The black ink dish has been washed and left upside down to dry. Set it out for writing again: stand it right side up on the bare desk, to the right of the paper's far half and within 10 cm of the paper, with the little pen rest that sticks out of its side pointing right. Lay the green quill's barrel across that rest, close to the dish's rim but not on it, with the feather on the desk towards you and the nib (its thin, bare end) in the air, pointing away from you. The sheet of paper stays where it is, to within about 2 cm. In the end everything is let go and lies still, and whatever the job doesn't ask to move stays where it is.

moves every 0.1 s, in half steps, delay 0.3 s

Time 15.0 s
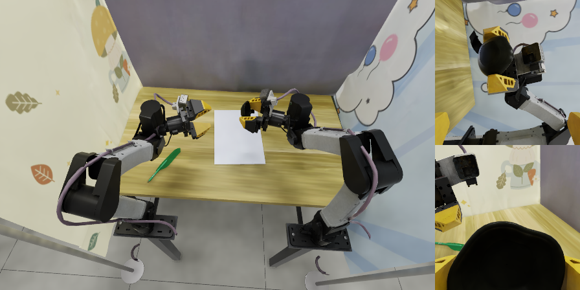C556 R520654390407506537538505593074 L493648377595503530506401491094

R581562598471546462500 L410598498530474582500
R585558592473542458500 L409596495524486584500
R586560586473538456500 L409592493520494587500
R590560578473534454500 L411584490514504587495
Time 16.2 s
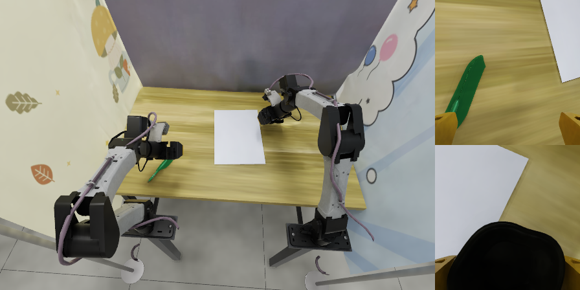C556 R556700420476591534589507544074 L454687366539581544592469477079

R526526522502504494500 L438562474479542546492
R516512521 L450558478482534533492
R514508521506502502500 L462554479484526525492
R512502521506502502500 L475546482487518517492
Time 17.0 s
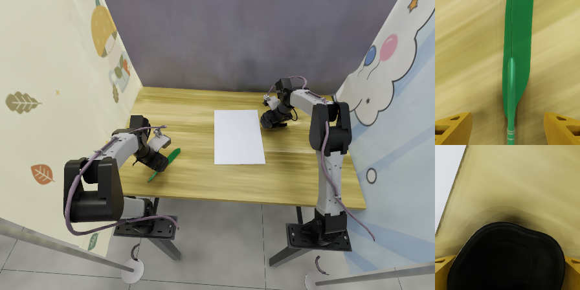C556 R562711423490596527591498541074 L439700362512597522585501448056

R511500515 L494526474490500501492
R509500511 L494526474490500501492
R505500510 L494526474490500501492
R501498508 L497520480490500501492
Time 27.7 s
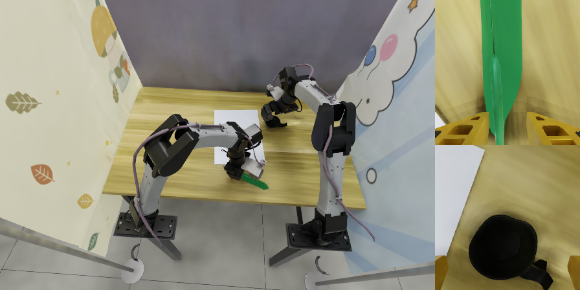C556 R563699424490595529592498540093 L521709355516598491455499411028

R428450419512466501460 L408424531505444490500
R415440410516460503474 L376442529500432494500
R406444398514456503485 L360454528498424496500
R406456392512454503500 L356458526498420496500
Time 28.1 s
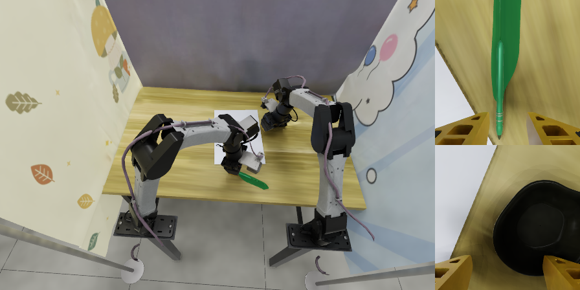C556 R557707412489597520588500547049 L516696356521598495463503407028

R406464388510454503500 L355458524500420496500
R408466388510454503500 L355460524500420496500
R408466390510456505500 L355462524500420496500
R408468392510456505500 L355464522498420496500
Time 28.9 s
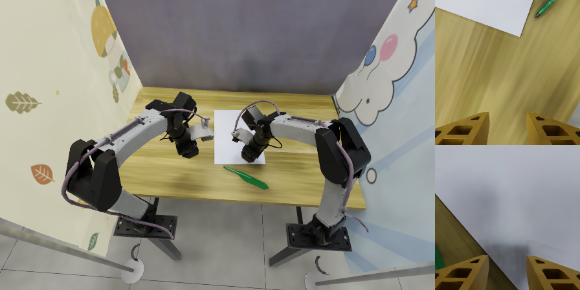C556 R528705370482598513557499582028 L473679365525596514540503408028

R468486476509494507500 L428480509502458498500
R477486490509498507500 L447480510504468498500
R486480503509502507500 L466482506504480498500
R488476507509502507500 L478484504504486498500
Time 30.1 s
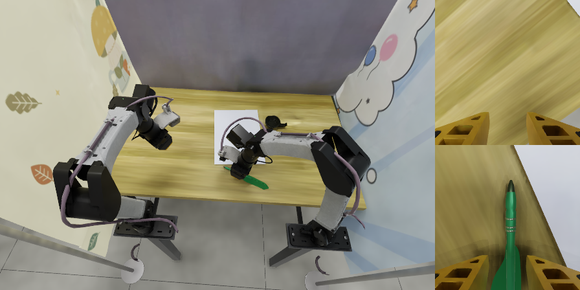C556 R517707356478597512544499590028 L450672368519595523575500434028

R500498504
R498498504
R498498502
R498498502
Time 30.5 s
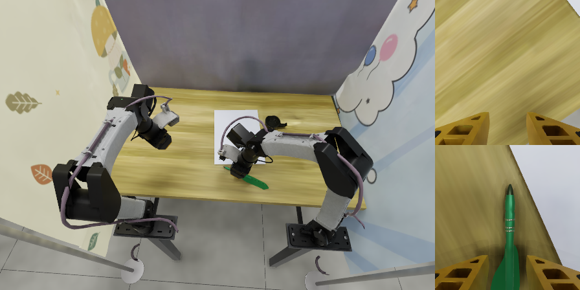C556 R517706356477596513544498590028 L450672368519595523576500435028

R498498502
hold
hold
hold
R498498502
R498498502
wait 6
R506508496
R513516491496502498500
R517526489
R521538486
R521544486
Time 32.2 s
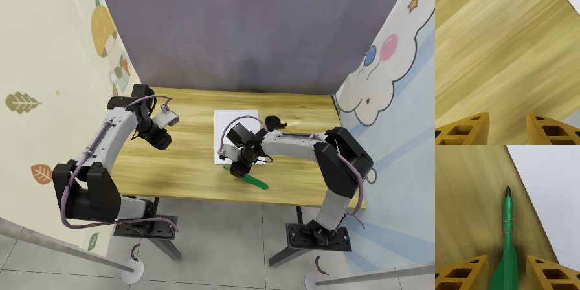C556 R516706357477596514544498590028 L449672368519595523576501435028

R521548484496500496500
R515540491
R513536491494502496500
R514532493494502494495
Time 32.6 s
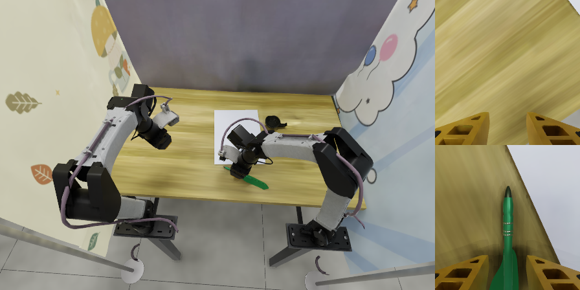C556 R516707357476596515544497590028 L449672368519595523576501435028

R515532491494502494495
R517532489491502493492
R517532489491500493492
R517532489491500493492
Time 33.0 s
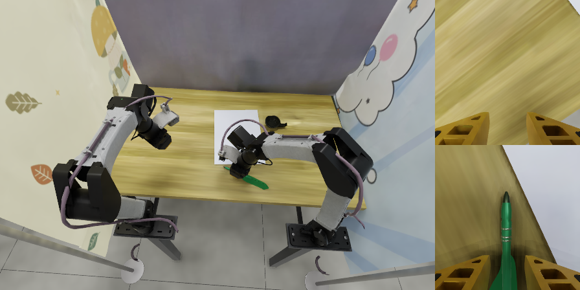C556 R516708358474595517544496590025 L449672368519595523576501435028

R517532489491502493492
R515528489494502494494
R513520491496502496495
R508512495498500498495
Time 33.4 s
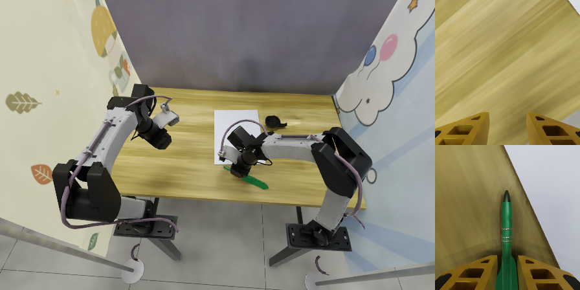C556 R516709357475595516544496590013 L449672368519595523576501435028

R508510495498500498495
R508510495498500498495
R508510495498500498495
R508510495498500498506
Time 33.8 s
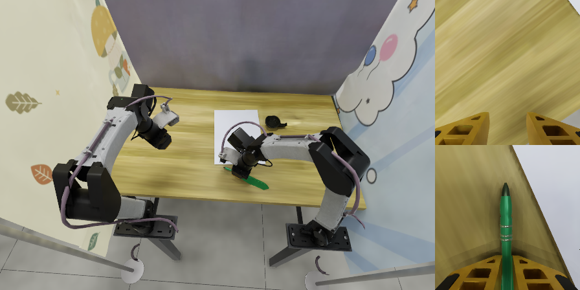C556 R517711357476596515544497590007 L449672368519595523576501435028

R508510495
R508510495
R508510495
R508510495
R508510495
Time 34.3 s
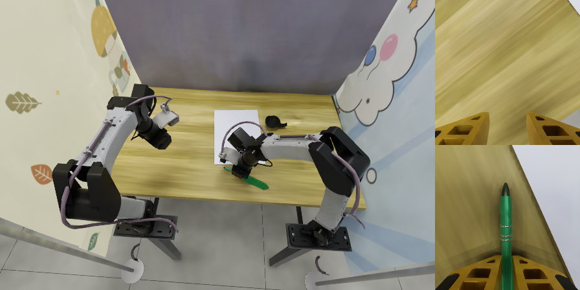C556 R517711357476596515544497590007 L449672368519595523576501435028

R506510496
R506510496
R508502495
R508496495
R506480498
R506464498
R506442504500504500500
R503420516504506504500
R511410541511516509500
R517406563517524513500
R542422581517540513500
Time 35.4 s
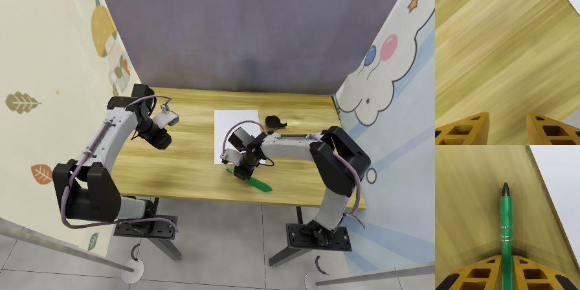C556 R520710354481598509545500590007 L449672368519595523576501435028

R563438592515550511500
R582450606515560509500
R588452614517566507500
R591454620519570507500
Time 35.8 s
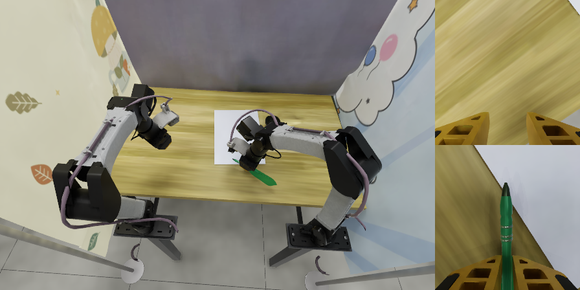C556 R527703362481597514557500582007 L449672368519595523576501435028

R591460622517570507500
R593470624514572505500
R597480619512572505500
R597482617512572503500
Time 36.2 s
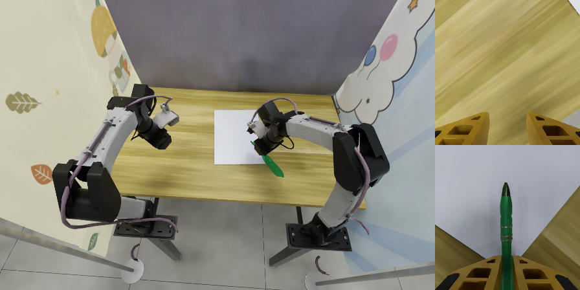C556 R543699379486596524583498556007 L449672368519595523576501435028

R595480615514570503500
R582486602512562503500
R570496585512552501500
R549502565510538501500
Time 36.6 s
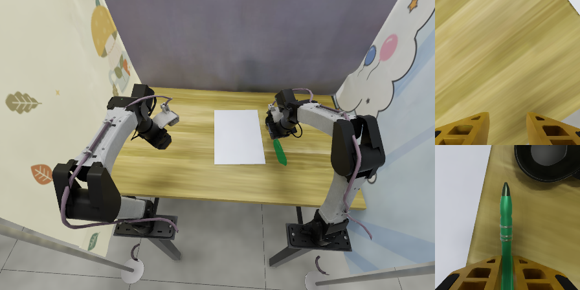C556 R560699398495595531598498521007 L449672368519595523576501435028

R532506550510528499500
R515502537508518499500
R508498527508510499500
R504488524510506499500
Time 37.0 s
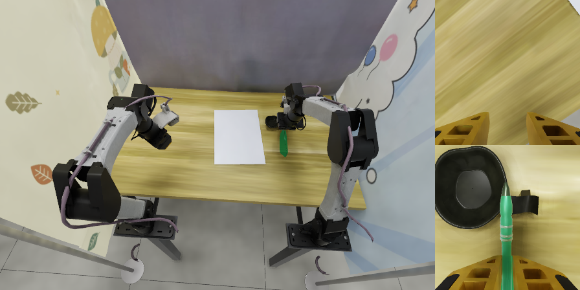C556 R571701409502594533600499497007 L449672368519595523576501435028

R504484522510504497500
R503484516506504498500
R503486514506504498500
R503484514506502498500
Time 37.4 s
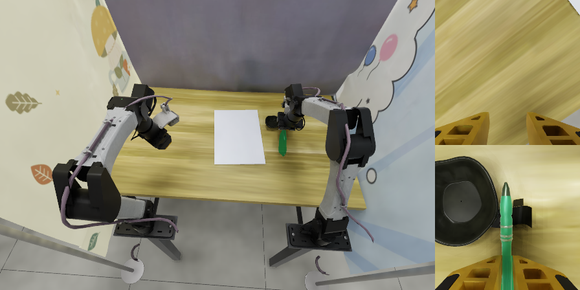C556 R573704411503594534600500491007 L449672368519595523576501435028

R503486514506502498500
R501486514506502498500
R501486514
R499488510
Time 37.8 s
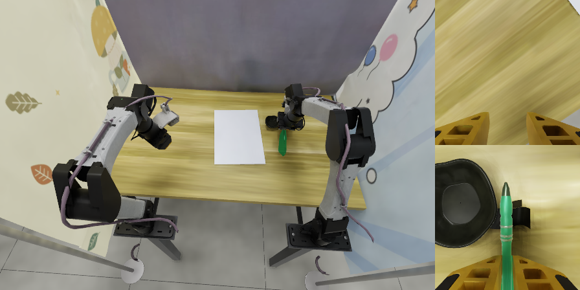C556 R573704412504594535599499490007 L449672368519595523576501435028

R498494506
hold
hold
hold
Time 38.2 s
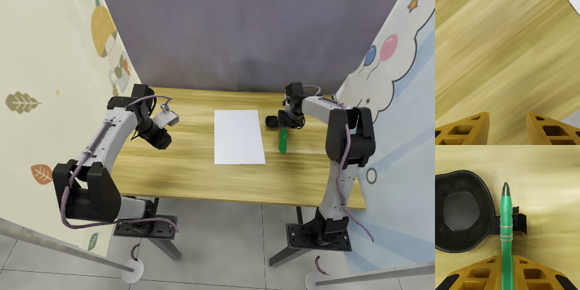C556 R574703413505593536599499489007 L449672368519595523576501435028

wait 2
R500510496
R501518492496500500500
R503530488
R505540484492498501500
R503546484494498500500
R504550478492498501500
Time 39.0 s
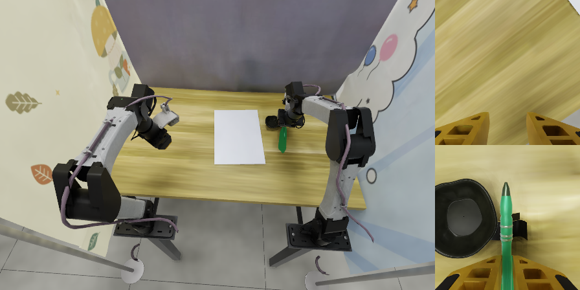C556 R574702415505592538599499489007 L449672368519595523576501435028

R505542480490500501500
R503532484492500501500
R503524486494500500500
R503520486494500500500
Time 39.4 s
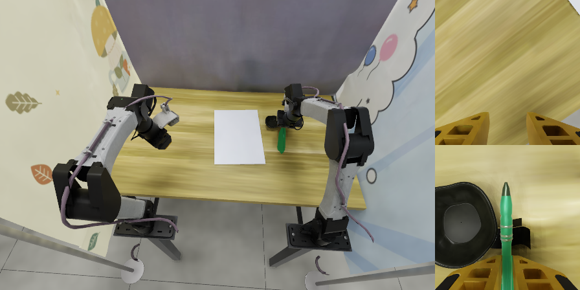C556 R573705416505592540599499489007 L449672368519595523576501435028

R503520484492498501500
R503522484492498501500
R503520484492500501500
R503520484492500501500
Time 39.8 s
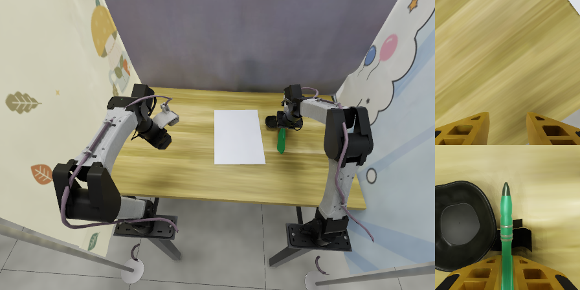C556 R573706416505592540599499489007 L449672368519595523576501435028

R503520484494500500500
R503516484494500500500
R503512488
R500506494
R500506494
R500506494
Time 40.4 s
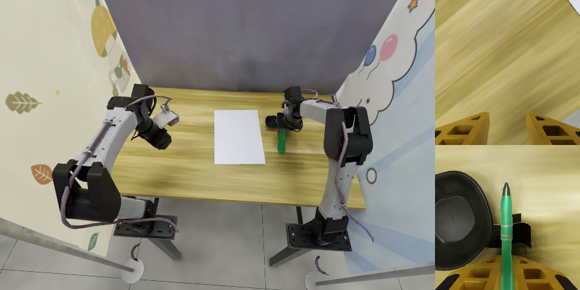C556 R574707415505592538599499488007 L449672368519595523576501435028

R502506494
R502506494
R502504496
R502504496498500500514
R502504496498500500513
R500502498500500500507
R496492506
R497488508
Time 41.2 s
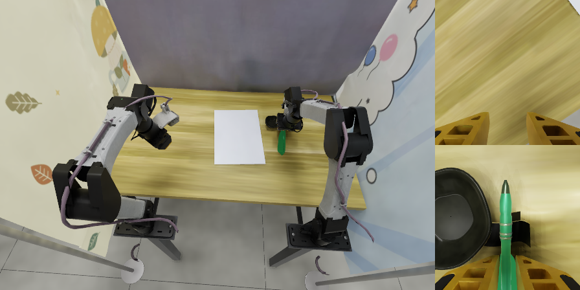C556 R574709414505593537599499488015 L449672368519595523576501435028

R497488508
R497484508
R497480508
R497470508
R497460508
R497442512506498500500
R497424518510498501500
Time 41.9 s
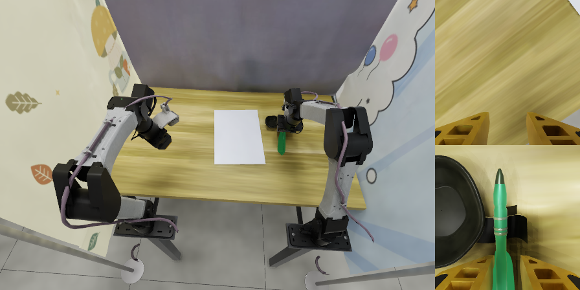C556 R575710412506593535599498488019 L449672368519595523576501435028

R507406516512498501500
R517392507516498501500
R532376498518500503500
R545370487518500503500
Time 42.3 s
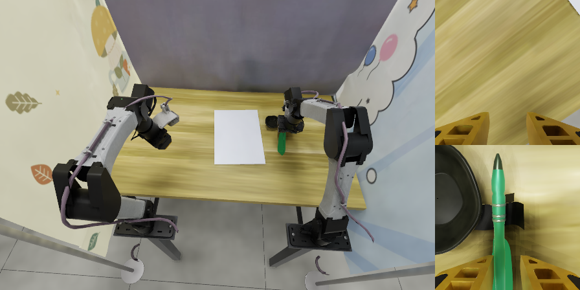C556 R575708410506595530599497488019 L449672368519595523576501435028

R556370472516498501500
R561376461516496501500
R555392460514496501500
R547410460510494501500
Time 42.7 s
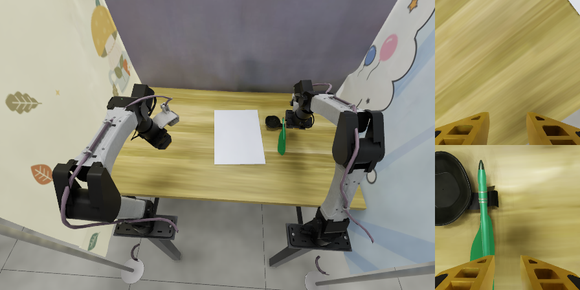C556 R581695406506595532599498487019 L449672368519595523576501435028

R532436468506494500500
R520450476506494500500
R509458489508494501500
R504462496510496501500
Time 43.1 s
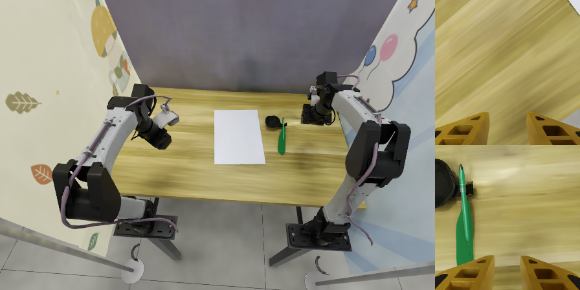C556 R591681400506594535599499486019 L449672368519595523576501435028

R500466498510496501500
R498470498508498499500
R500470500508498499500
R500472500508498499500
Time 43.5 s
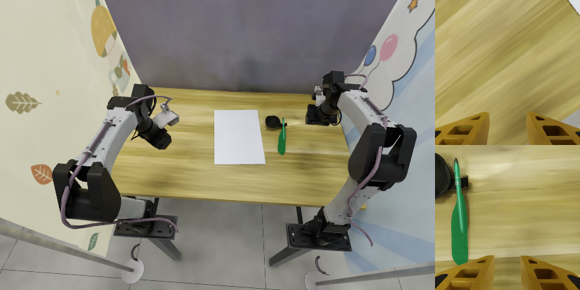C556 R593679398505594534599499488019 L449672368519595523576501435028

R500474500508500499500
R500482500
R500492500
hold
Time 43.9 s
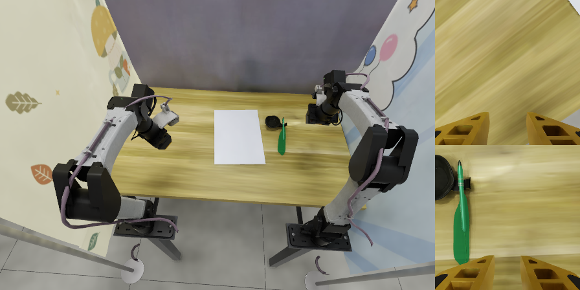C556 R593677398505593536599499489019 L449672368519595523576501435028

hold
hold
hold
hold
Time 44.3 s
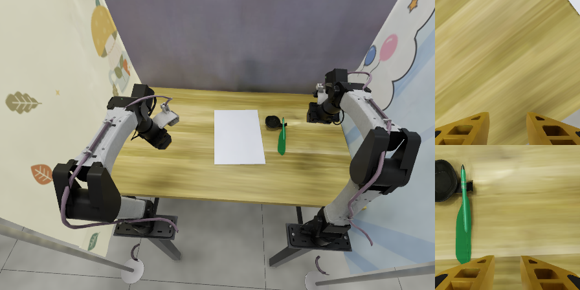C556 R593675397505592538599499489019 L449672368519595523576501435028

hold
hold
hold
hold
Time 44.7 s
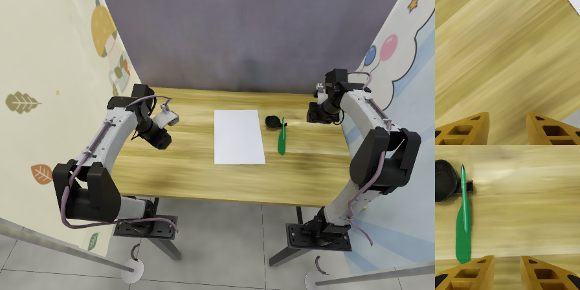C556 R593675397505592538599499489019 L449672368519595523576501435028

hold
hold
hold
hold
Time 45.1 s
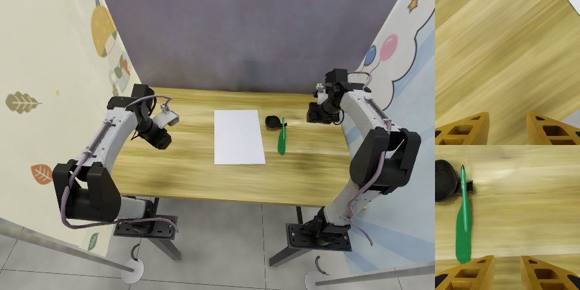C556 R593675397505592538599499489019 L449672368519595523576501435028

done
